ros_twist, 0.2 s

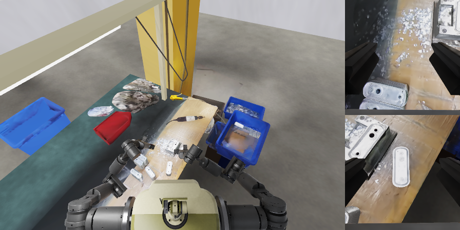R 501 -76 116, 61 0 -79, 0 -100 0, 78. L 524 192 169, 48 -21 -85, -39 -92 0, 60. Camera -120 3 1274, 64 0 -77, -1 -100 -1

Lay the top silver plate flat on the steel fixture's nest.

right_twist: {linear: {x: -0.006, y: 0.004, z: -0.009}, angular: {x: 0.00, y: -0.02, z: 0.01}}
right_gripper: {position: 0.078}
left_twist: {linear: {x: 0.000, y: 0.000, z: 0.000}, angular: {x: 0.00, y: 0.00, z: 0.00}}
left_gripper: {position: 0.062}
